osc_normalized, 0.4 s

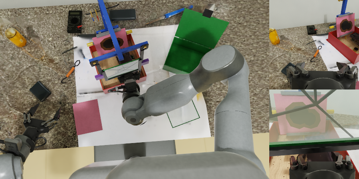R 500 12 51, 82 7 -57, 13 -99 6, 71. L 298 329 174, 79 -21 -58, -26 -97 1, 89. Camera 129 1 1044, 24 -2 -97, -7 -100 0

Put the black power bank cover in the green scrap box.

[-0.009, 0.031, 0.215, 0.062, -0.286, 0.189, 0.33, 0.000, 0.000, 0.000, 0.000, 0.000, 0.000, -1.00]
